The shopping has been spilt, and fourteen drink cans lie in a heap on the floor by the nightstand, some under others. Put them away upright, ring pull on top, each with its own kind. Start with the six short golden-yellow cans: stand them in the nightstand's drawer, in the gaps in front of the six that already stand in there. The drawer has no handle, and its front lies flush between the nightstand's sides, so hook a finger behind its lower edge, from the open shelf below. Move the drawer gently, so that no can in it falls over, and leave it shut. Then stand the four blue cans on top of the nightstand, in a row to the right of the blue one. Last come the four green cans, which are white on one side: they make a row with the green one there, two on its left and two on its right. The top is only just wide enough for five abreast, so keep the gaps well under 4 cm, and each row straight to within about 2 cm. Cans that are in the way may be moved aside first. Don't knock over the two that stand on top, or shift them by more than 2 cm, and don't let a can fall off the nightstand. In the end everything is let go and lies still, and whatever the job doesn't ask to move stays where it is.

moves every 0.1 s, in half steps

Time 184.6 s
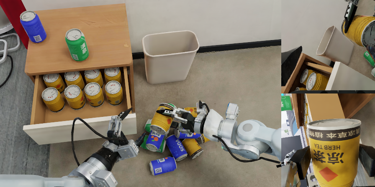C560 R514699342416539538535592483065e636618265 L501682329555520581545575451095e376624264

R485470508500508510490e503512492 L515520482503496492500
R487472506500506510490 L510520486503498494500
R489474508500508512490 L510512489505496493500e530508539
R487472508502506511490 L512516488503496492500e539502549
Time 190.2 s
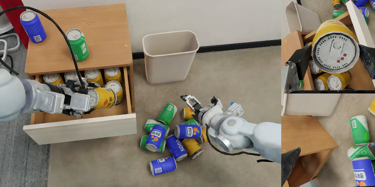C560 R546732370466569564553570452101e631629275 L464666339547578541480555419066e386564244

R542564527484526489500e480546521 L433508515488512522490
R544564528481528491500e481554515 L433512515488510522490
R544564528481530495500 L433516513488510522490
R546564528478530496500 L433518511486512522490
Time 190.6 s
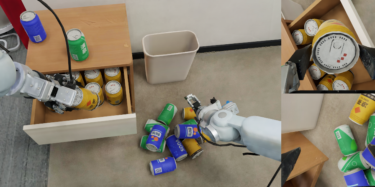C560 R553745374481579558545560434101e626638280 L451669340536588529465542417066e391560248

R548562528478532496500 L433518511486512522490
R548560530476532498489e472562512 L433516513486510524490
R544564526474532500489e466572507 L433518511486510524490
R546560528473532502492 L434518509486512522490e518504535
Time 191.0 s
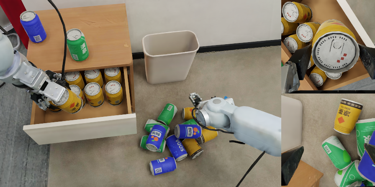C560 R559756379492588546530546417092e620648284 L437673341523596517452526417066e397559255

R545558524471530503500 L432518509486512522490e517508535
R543550523473528504500 L440516510489510520490
R537542520477526502500 L452512510491510517490
R532536513482520501500 L459512505491508515490
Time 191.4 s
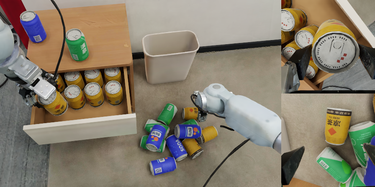C560 R564765382496595531515532406091e612657288 L426675343511599508443513419066e400560261

R523522508490512500500 L475508502494504509490
R522520504492512501500e478534496 L481506503495502507490
R518520501490512500500e472540495 L478506500495504507490
R514522500489512502500 L477506502495504507490
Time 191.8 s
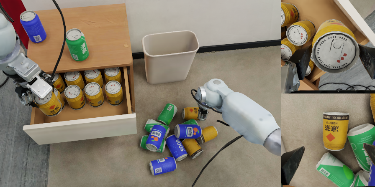C560 R567768384497597526508526404091e607663288 L422676343506600504440507420066e402561264

R518518503490510500500 L482506501497504506490
R518516503492508501500 L484504501497504506490
R515512507494508501500e474528500 L484504499495502505490
R515512505492508501500e470534495 L484504501495502505490
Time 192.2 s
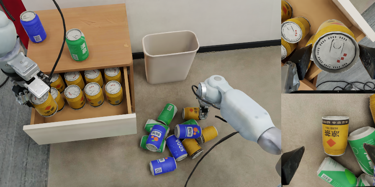C560 R568770385498598521504521402091e603666289 L419677343502600502438503421066e403561266

R509516497491510503500 L486504502497502506490
R511512498496506499500 L492504501
R513506496
R509504497
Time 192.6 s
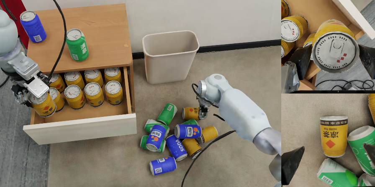C560 R569772385497598519501519402091e600668290 L418678344500600501438501422066e404562267

R507504497
R509504495
R509504495
R507504497
R507502497
R502502498
hold
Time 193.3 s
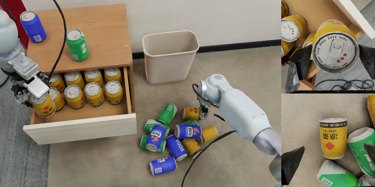C560 R570772385498598519501519402091e600668289 L417678344500600501438501422066e404562267

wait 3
R500518502499500506500 L503524496
R501538504500500510500 L505550495
R507548505500502510500 L506566491
R508550503498502510500e461540490 L503568492
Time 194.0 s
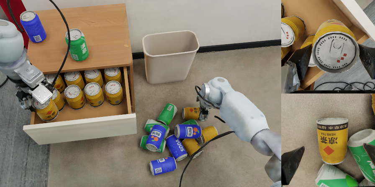C560 R570779386493598519501519402091e597671290 L418687343500600501438501422066e404565270

R503548507498502510500e453542492 L503566496
R497550504498504512500 L503564496
R504530503 L502540498
R501524504 L502534498
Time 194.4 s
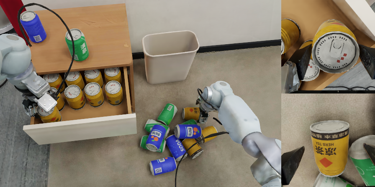C560 R570787386488598518499518402091e590676290 L418697343500600500438500422066e404569274

R494524511e466514507 L502534502
R494526509e463514506 L502538498
R493516505 L502526500
R494518501 L502518502
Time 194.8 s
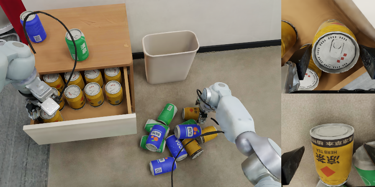C560 R571791388489598519499519402091e584677291 L418703343500600500437500422066e404572276

R489518504 L502516502e491514503
R488518502 L502518500e491514503
R488516502 L502516500
R489514504 L502516502
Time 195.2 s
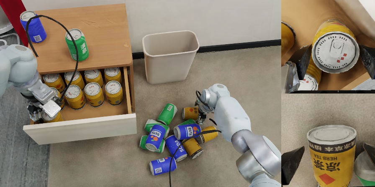C560 R571795388489598519499519402091e581677293 L418706343500600500437500422066e403574277

R489512504 L502512502
R491510503500500502460 L502508502500500498515
R491508503500500502460 L502502502500500498515
R495502505502500500460 L502502500500500498513
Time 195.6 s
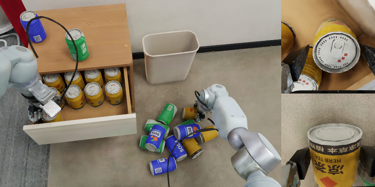C560 R569796389488597519499519402065e578676295 L418707343500600500437500422078e403575278

R496502497500500500460
R496502497500500500460
R498502500500500500460
hold
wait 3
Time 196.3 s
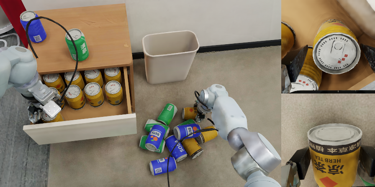C560 R569796389488597519499519402065e579677295 L418708343500600501437501422079e403575277

R499476496 L500478500
R499450494 L500456500
R496430499 L499438504
R491420507 L501434504
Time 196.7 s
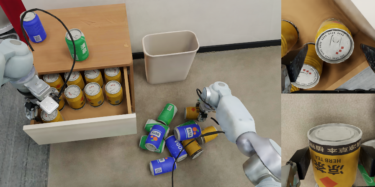C560 R571788386489598517498517401065e587677290 L418699343501600500437500422079e402571274

R489416506505498505490 L502432502
R489416504507498505490 L506432503502498498500
R484418499509498506490e539508462 L524444504499490492516
R476420498511498508490e533512457 L540454503496482487516
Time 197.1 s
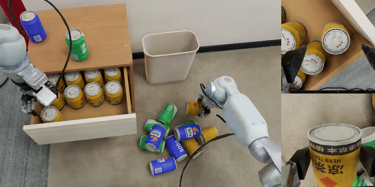C560 R569774385487597520499520402065e596677283 L422688342505600499441502419088e402567271

R468422495514500512490 L550472506497478483512
R469422493518500513490 L558486507497476479500
R462426488522498514490 L560496504493474479500
R456430485524496516490 L559500502493474479500
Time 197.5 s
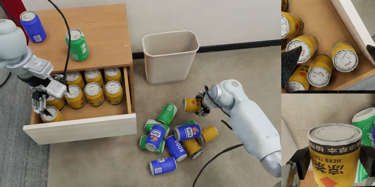C560 R562761383478592531497531405065e604679272 L434685343520598498457507410095e401568271

R454432482524498516490e516526428 L560498504493474479500e481522503
R456432483524498516490e504532428 L560500504493474479500
R452430484523500518490 L562500502493474479500
R454430482523500518490 L562500504495474479500
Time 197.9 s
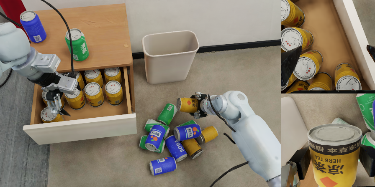C560 R553749378468584544493545411065e606684258 L447685344535594499476508403095e398572271

R456430483526498516490 L563500500494476477500
R459432481526498516490e487528431 L565500499494476477500
R457432481524498516490e475534431 L563500500493474479500
R456430483523500518490 L565500501493474479500
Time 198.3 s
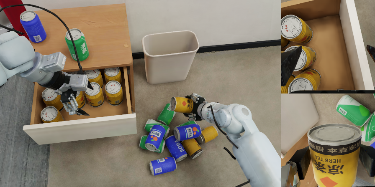C560 R544738374458572556489557419065e604688245 L461684345550587504496507400095e395576271

R460428483526500516490 L563500500493476479500
R459430481524498516490 L563502498493476479500
R455432478523498518490e465524440 L563500498493476479500
R457428481523500518490e455528438 L563502496492476476500
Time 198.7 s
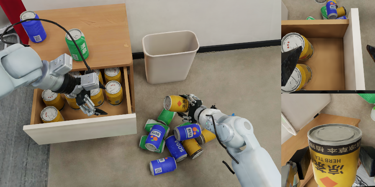C560 R536726370450557565482567428065e601691234 L474684346562578511515502401095e392580271

R459430479523500518490 L565502497492476476500e476534498
R461428481526500516490 L563502496491474478500
R461430481524500516490 L568500495493476479500
R459432479524498516490 L568500495493476479500
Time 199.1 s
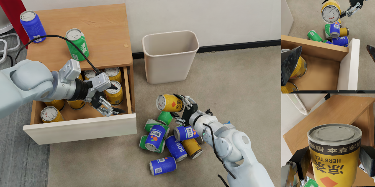C560 R527714366444540573475575439065e595694223 L487683347571568521533494406095e388586271

R462434482524498516490e458512457 L560502494493478479500
R468446483518500513490e458512461 L550502494493482483500
R478452488514502510490 L541502495494486485500
R488464496511500506490 L525500496497494491500
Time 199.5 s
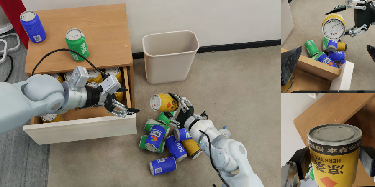C560 R521706363441528576469579447065e589696217 L496683347575560527543487411095e387591272

R488470496509500506490 L519500495497494493500
R488472496509500506490 L520498501497492493500
R487470494509500506490 L523500498497492493500
R488472496507500505490 L519500497499494494500
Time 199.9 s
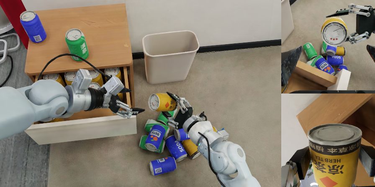C560 R519703362441523577466580450065e587696215 L500683347576557531547484413095e387592273

R488474496507500505490 L517500497499496496500
R488474496508498503490 L514500498499496496500
R488476496508498503490 L514500498499496496500
R490474496507500505490 L517502497497496495500
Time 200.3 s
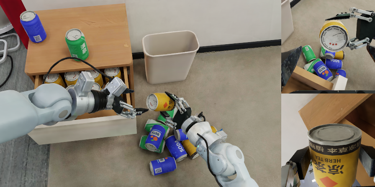C560 R517700361440519577465581453065e587696214 L502683347577555533549482415095e387594273

R494480499506500503490 L511500498
R496486499e512496502 L507500497
R500486502e513496504
R500488502
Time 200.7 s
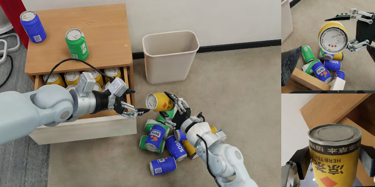C560 R517700360439518578465581454065e588695213 L503683347577555533550481415095e387594274

R500488502
R500488502
R500488502
R500492502
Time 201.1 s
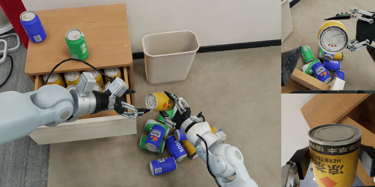C560 R516699360439517578464581454065e588695213 L503683347577555533550481415095e387594274

R502496502
R502496502
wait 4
L519514507
L536528514
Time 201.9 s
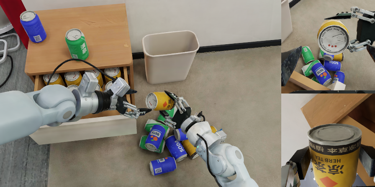C560 R517698361439517578464581454065e588695214 L506685348577555533550481415095e389595276

L544534517500500498500
L539534521
L532528517500500500488
L526520514500500500488
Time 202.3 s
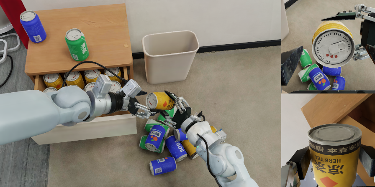C560 R517698361439517578464582455065e588695214 L514691351578554532549480415089e395599283

L516510513500500500460
L509508508500500500460
L501504504500500500460
L500502502500500500460
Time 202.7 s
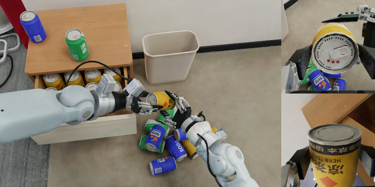C560 R517698361440517578464581454065e588695214 L516692352578554532549480415066e397600285

L498502502500500500460
L498502500500500500460
R499500496500500500538
R501500494500500500538
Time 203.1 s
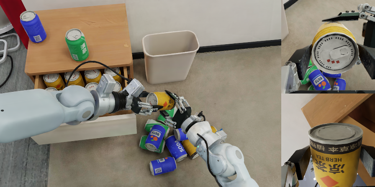C560 R517697361439516578464582455077e588695213 L516692352578554532549480415066e396600284

R520500479500500500533 L481488495
R542510464498500500515 L465470490
R558520457496502497495 L457452491503510509490
R562524455493502495493 L461446494506520515490
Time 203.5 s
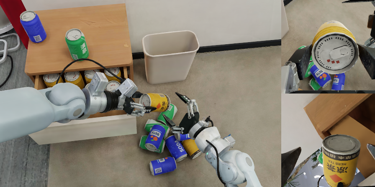C560 R524697354439516578464582455098e592691207 L509688349577558528545482413066e393595280

R559544471486498486494 L461434504509522518490
R555560489479496478500 L456438511509522520490
R552568504478496476500e524496524 L458436509509522522490
R551570508476494476500e517502533 L460438512509522522490
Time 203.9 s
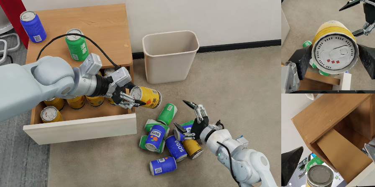C560 R533707351439534572477579443094e599687207 L501677348572567518532492405066e395584276

R553568513476496476500 L460438508509524522490
R552566515478496474500 L456444509509526522490
R549568512478494476500 L452450508508526524490e518462491
R549570510476494476500e514504551 L448456510508524524490
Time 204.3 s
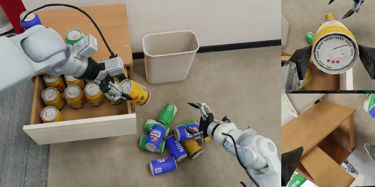C560 R542720353443555562494572431094e605686217 L491669348562578508513500401066e399575274

R549572510476496476500e506508552 L448464508509524522490
R549566512476496476500 L446470507509526522490
R549568510476496474500 L440484504508526524490
R549568510476496474500 L440490504508524524490
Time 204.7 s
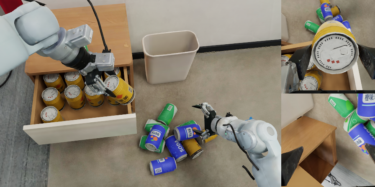C560 R550732355452573549508560420094e608686229 L479665348549587502493506400066e403570274

R547570508476494476500e506498562 L439500502507524521490
R549570508476494476500e502500563 L437506502507526521490
R547568510476496476500 L435514501507524521490
R549568508476496476500 L437516500507524521490
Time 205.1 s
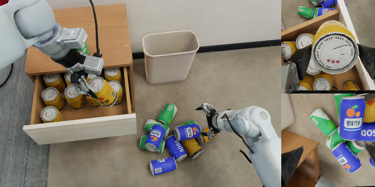C560 R559744356464586535521544413094e609685241 L466668347535594498474508404066e405568274

R549568508476494476500 L438518498507524521490
R550570506476494476500 L439516498507522521490
R550568506476496474500e504480574 L438516496507522521490
R550568506474496473500e502476575 L438518494507524521490
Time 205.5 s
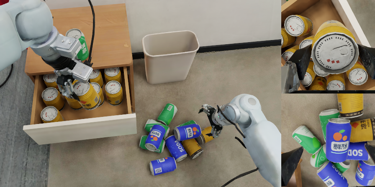C560 R567756358478596519531525408094e609683255 L452672347519598498457507410066e407566274

R536544502485498483500 L464510494502514512490
R530538501486498488500 L472508497502512511490
R535544500485496483500 L466510498504516513490
R532544501485498483500e492484549 L462510498504514513490
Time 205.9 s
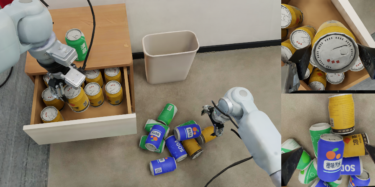C560 R573763359487599509536513408094e608681264 L445675346510599498447504415066e408565273

R519530497489500490500e507480534 L480504499503508507490
R525524498491500490500 L484502499503508505490
R525526498491500490500 L482504499503508507490
R521526497491500492500 L480504499501506506490
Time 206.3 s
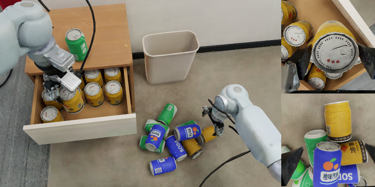C560 R576767359492600504537506407094e607678269 L441677346505600499442503418066e408565273

R517522495491500492500e500484524 L486502500501506504490
R517520497493500493500e504480525 L488502502503506505490
R521518497493500493500 L488502500503506505490
R519520495493500493500 L486502498501504504490
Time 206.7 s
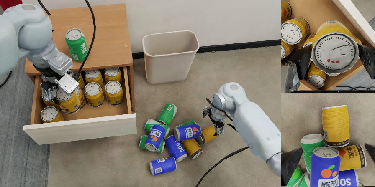C560 R578770360496600500538501408094e607676274 L438678346502600500439501421066e408564273

R517518497493500493500 L486500500501504504490
R511514496495500495500e500490514 L492498501
R509508495e507490507
R513506494
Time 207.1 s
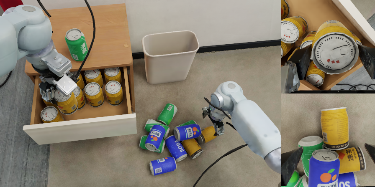C560 R578771360498600498539499408094e606675276 L436678346500600500438501422066e408564272

R511506494
R509506493
R507506493
R507506495
